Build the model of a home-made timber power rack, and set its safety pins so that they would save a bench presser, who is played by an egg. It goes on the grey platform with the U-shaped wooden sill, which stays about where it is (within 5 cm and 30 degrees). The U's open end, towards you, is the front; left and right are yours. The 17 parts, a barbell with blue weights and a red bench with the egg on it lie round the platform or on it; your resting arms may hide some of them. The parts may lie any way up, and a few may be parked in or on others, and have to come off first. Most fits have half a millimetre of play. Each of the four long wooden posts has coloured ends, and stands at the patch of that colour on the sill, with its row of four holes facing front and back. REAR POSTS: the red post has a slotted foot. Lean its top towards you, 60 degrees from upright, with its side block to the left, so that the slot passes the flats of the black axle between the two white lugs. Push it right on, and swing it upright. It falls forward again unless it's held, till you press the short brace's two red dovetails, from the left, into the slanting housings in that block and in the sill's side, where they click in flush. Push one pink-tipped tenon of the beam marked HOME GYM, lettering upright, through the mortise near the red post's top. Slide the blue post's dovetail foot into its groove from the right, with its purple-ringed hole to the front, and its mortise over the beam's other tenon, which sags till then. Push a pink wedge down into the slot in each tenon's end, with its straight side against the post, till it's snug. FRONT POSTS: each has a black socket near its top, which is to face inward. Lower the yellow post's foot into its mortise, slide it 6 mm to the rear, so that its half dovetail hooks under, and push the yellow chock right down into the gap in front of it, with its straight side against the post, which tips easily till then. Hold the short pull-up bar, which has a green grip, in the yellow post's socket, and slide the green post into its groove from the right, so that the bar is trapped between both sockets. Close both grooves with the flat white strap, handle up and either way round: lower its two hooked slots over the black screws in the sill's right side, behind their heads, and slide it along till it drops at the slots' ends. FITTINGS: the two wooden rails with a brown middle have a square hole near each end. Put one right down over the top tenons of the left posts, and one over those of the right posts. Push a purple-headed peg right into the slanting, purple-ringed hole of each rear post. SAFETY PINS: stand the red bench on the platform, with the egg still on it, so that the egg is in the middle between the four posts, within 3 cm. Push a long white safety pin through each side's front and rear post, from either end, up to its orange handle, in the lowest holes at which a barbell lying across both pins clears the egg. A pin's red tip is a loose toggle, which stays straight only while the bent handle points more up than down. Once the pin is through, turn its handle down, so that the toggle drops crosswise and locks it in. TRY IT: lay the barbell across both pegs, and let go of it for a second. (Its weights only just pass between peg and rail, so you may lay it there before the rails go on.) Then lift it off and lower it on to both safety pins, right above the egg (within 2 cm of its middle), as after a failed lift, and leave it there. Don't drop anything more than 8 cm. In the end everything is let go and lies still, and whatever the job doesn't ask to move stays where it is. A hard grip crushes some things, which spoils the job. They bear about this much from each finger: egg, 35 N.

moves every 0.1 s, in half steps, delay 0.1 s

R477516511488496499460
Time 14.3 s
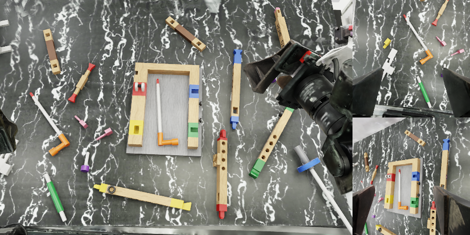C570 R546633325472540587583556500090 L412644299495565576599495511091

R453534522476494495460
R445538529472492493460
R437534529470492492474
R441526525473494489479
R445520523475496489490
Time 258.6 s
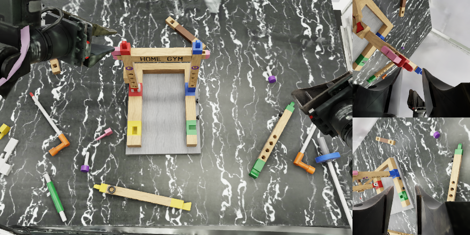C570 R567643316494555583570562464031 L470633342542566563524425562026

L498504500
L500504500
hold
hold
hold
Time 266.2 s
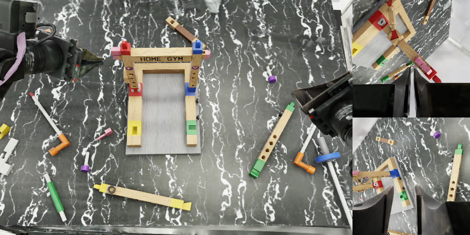C570 R567643316494555583570562464031 L459646336534579550529440575000

L496478494508522508500
L502488496504526506500
L504498498500528506500
L506508496496532506500
L508512498494536506500
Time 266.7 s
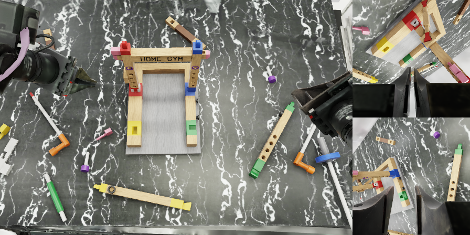C570 R567643316494555583570562464031 L456657327530591530546459578000

L512508499494536504500
L514506503496538502500
L516510505496538502500
L516514507494538500500
L519518511494538500500
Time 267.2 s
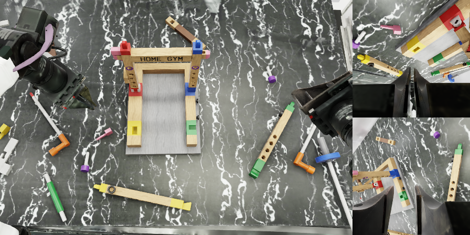C570 R567643316494555583570562464031 L454670319524597503565481574000

L523522511492538500500
L525530513494540502500
L525532515496538502500
L521520523504530500500
L518516531510522499500
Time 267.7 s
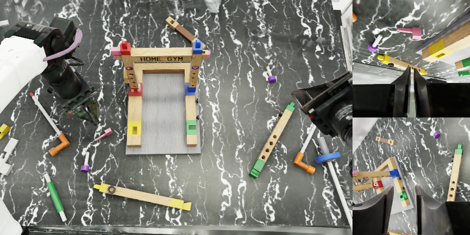C570 R567643316494555583570562464031 L454682313517596478580499560000

L518510537516516497500
L520508543520512497500
L522508543520510495500
L522508545522508495500
L522508547522508495500
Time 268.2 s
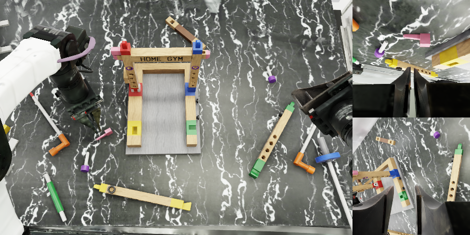C570 R567643316494555583570562464031 L454687311513595472585504553000

L522508547522506495500
L522510547522506495500
L522510547522506493500
L522508547522504493500
L522502547522502493500
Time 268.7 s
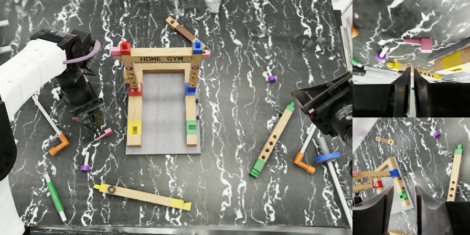C570 R567643316494555583570562464031 L454689310511595470586506550000

L522498547522502493500
L522496547524502493500
L522494547524502493500
L522494547524500493500
L520494545522500493500
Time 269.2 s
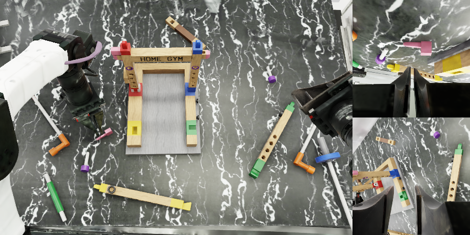C570 R567643316494555583570562464031 L455691312511595472587504549000

L518492541520500493500
L514490533516498495500
L507490520510498497500
L504492506
L500494500
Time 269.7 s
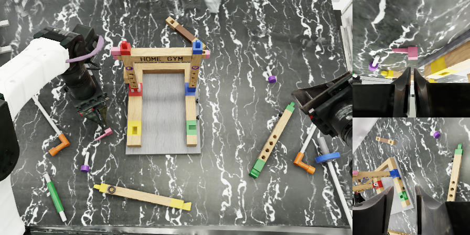C570 R567643316494555583570562464031 L457690316513597479587499549000

L500492500
L500492500
L500492500
L500494498
L500494498
L500494496
L498496496
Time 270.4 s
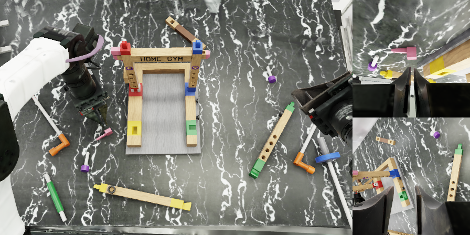C570 R567643316494555583570562464031 L457690317513597480587498549000

L498498496
L498500496
L498502496
L498502496
L498502496496500500540
L498502496498500500540
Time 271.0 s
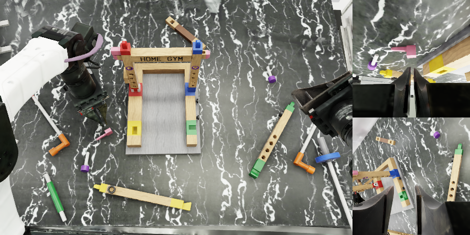C570 R567643316494555583570562464031 L457689316513597480587498549022

L500504498498500500533
L500504498
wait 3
L502514498
L504524496498498498500
L504534494
L504540492
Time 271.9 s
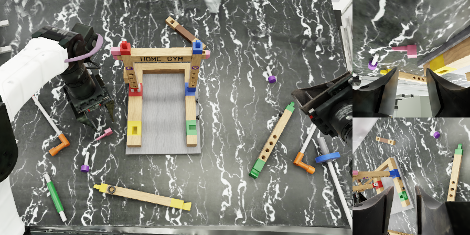C570 R567643316494555583570562464031 L457690316513597479587499549039

L506534494498498498500
L508532498
L508532500
L508532498
L508534496
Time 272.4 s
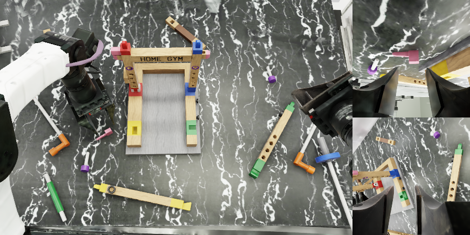C570 R567643316494555583570562464031 L457693315513597480587498550039

L508536496
L508536496
L508532496
L508528496
L506526494
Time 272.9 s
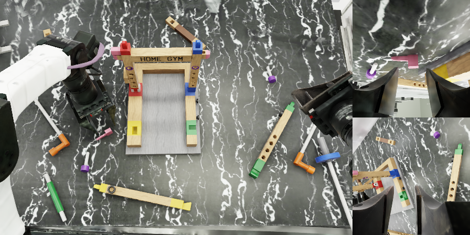C570 R567643316494555583570562464031 L457695315514597481587498550039

L506524494
L504522494
L504514498
L504504500
L504498502
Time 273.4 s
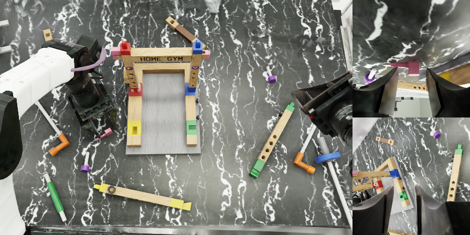C570 R567643316494555583570562464031 L457698315514597478586499550039

L502496500
hold
hold
hold
L500498500500500500467
L500498500500500500467
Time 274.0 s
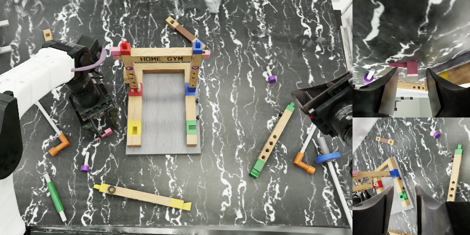C570 R567643316494555583570562464031 L458698315514597479586498550030

L500498500500500500477
L498498500500500502491
L498498500500500502491
L498498500500500502491
hold
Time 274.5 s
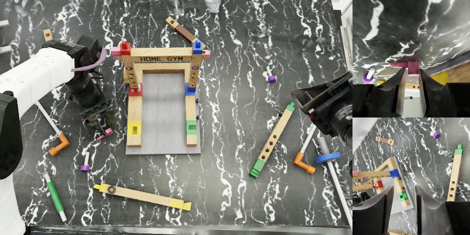C570 R567643316494555583570562464031 L458698314515597478586498550016

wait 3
L498478500
R502500500 L500458500
L498430506506500502490
L497408514516502501490
L497390518528504503490
L495380520538506504490
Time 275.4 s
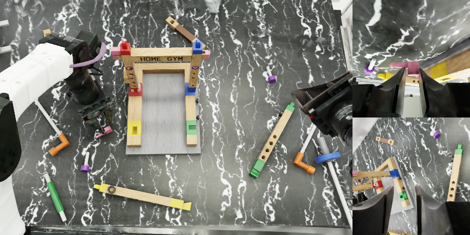C570 R567643316494555583570562464031 L458690315513597480587498550016

L497396518536506504490
L499402516540506506490
L501408516544508508490
L501430514536506506490
L509422514542508506490
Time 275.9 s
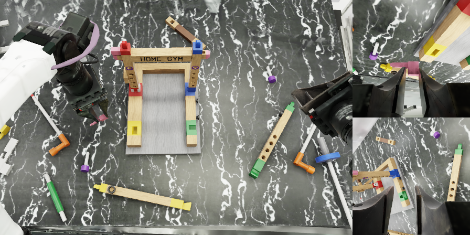C570 R567643316494555583570562464031 L459672316511599502589490544016

L513418513544510504490
L523414511550514505490
L533406512556518503490
L545410516560520501490
L555418521560522501490
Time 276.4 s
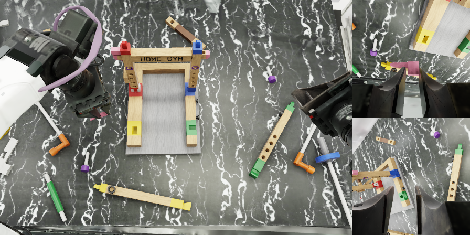C570 R567643316494555583570562464031 L464659313510597524594483530016

L569434525558524499490
L579444526556526499490
L562456531546518498490
L566462533544518498490
L570466533544518498490
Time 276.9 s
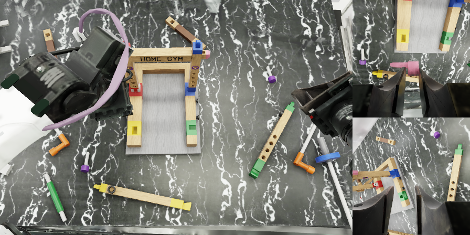C570 R567643316494555583570562464031 L477652311514589543597479511016

L576466532544520498490
L592474527542522496490
L594482533540520498490
L600490537540520498490
L578490538534514498490
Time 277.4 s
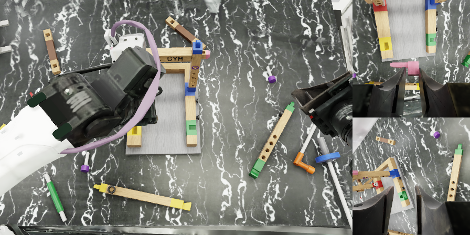C570 R567643316494555583570562464031 L491651310520582554598480494016

L582486540534512496490
L586482542536512494490
L602484541540514494490
L588486536534512492490
L586490538534508492490
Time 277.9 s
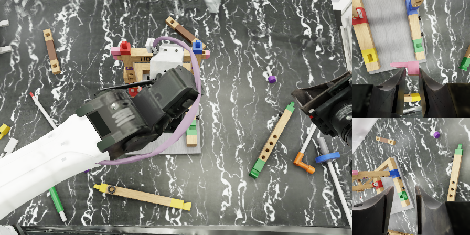C570 R567643316494555583570562464031 L505656310524576560597484481016

L586488542534506492490
L600492543538508492490
L586490536532506492490
L584496538534504492490
L584494544536502492490
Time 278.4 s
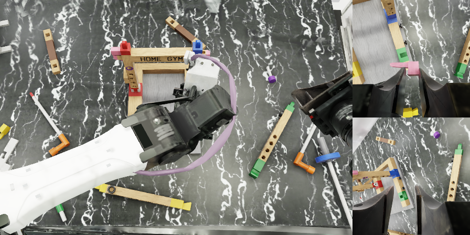C570 R567643316494555583570562464031 L519662311526570566596489474016

L599496549540502492490
L582492542534502492490
L578500544534498492490
L575500550536496492490
L581500558538494490490
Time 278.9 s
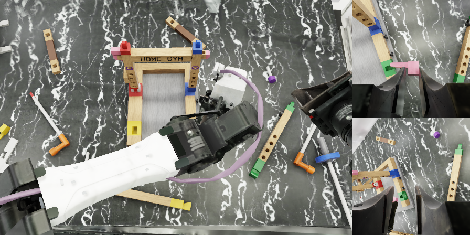C570 R567643316494555583570562464031 L531668315526562574595495470016

L583514560540492492490
L577524562542488492490
L559506557536488490490
L547500562535486488490
L539490566535484488490
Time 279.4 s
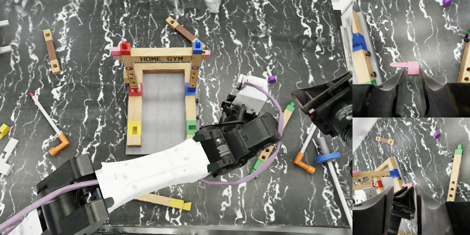C570 R567643316494555583570562464031 L540680320523554581596501472016

L536490574537480486490
L530500579535478488490
L516512579534476490490
L508512582534474490490
L502506578531474488490
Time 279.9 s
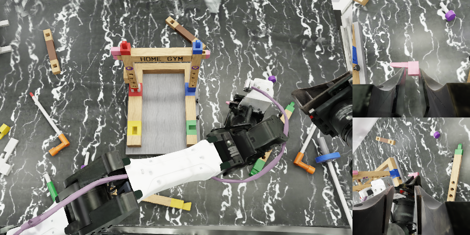C570 R567643316494555583570562464031 L545687328517543589598504480016

L496498576529476488490
L492490571527478487490
L493478556523482487490
L496478548521484487490
L498480542517486489490
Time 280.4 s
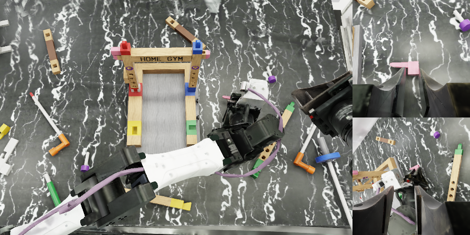C570 R567643316494555583570562464031 L544692335509535593599505488016

L498484538517488489490
L494492538516488491490
L492494536514488491490
L490498537514488491490
L490496537512488493490
